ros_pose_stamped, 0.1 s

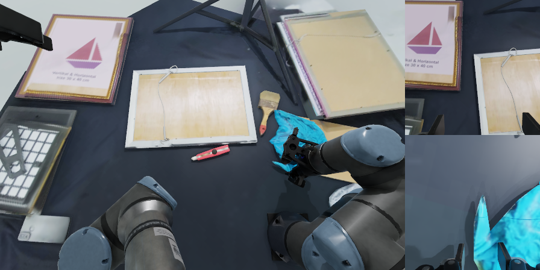R 217 -290 36, 0 0 -100, 91 -42 0, 41. L 376 331 410, 47 0 -88, -1 -100 -1, 87. Camera 132 18 633, 33 1 -94, 1 -100 0
right_pose: {position: {x: 0.2165, y: -0.2898, z: 0.0362}, orientation: {x: 0.843, y: 0.538, z: -0.001, w: 0.001}}
right_gripper: {position: 0.0407}
left_pose: {position: {x: 0.3759, y: 0.3308, z: 0.4097}, orientation: {x: -0.970, y: 0.005, z: -0.243, w: 0.002}}
left_gripper: {position: 0.0874}

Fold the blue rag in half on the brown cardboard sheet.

right_pose: {position: {x: 0.2164, y: -0.2899, z: 0.0323}, orientation: {x: 0.845, y: 0.535, z: -0.001, w: 0.001}}
right_gripper: {position: 0.0001}
